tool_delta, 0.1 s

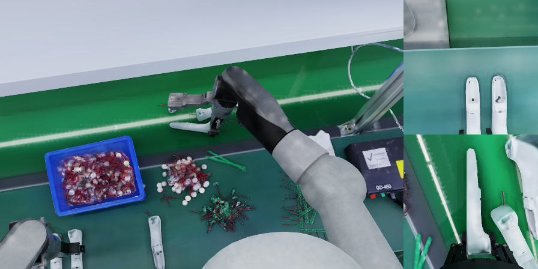R 31 1056 458, -16 99 5, 12 -3 99, 34. L -340 999 83, -1 100 0, -99 -1 -16, 35. Camera 1073, 0 93 38, 100 0 0

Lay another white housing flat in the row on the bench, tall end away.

R499500498500500500467 L499496498501500500512
